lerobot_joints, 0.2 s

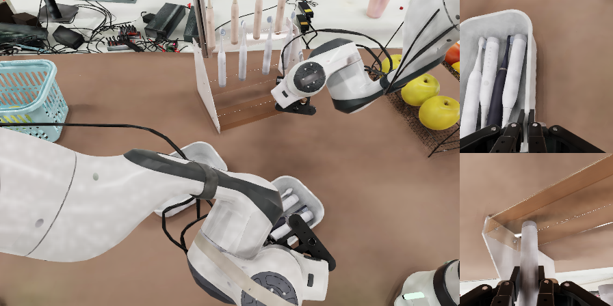R joints -12 38 35 -113 -114 141 -57, 679 -312 94, 73 -14 -67, 19 98 1, 24. L joints -85 44 -2 -94 49 143 -67, 114 -194 62, 45 -22 -87, -78 -56 -26, 8. Camera -111 -69 769, 59 -1 -80, -2 -100 0
{"right_j1.pos": -11.6, "right_j2.pos": 37.9, "right_j3.pos": 35.3, "right_j4.pos": -113.0, "right_j5.pos": -113.9, "right_j6.pos": 141.4, "right_j7.pos": -56.8, "right_grip.pos": 27, "left_j1.pos": -85.5, "left_j2.pos": 44.5, "left_j3.pos": -2.0, "left_j4.pos": -94.1, "left_j5.pos": 48.7, "left_j6.pos": 143.4, "left_j7.pos": -66.8, "left_grip.pos": 9}

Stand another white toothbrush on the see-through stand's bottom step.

{"right_j1.pos": -12.4, "right_j2.pos": 38.4, "right_j3.pos": 35.3, "right_j4.pos": -112.2, "right_j5.pos": -111.2, "right_j6.pos": 143.7, "right_j7.pos": -60.5, "right_grip.pos": 0, "left_j1.pos": -85.5, "left_j2.pos": 44.5, "left_j3.pos": -2.0, "left_j4.pos": -94.1, "left_j5.pos": 48.7, "left_j6.pos": 143.4, "left_j7.pos": -66.8, "left_grip.pos": 0}
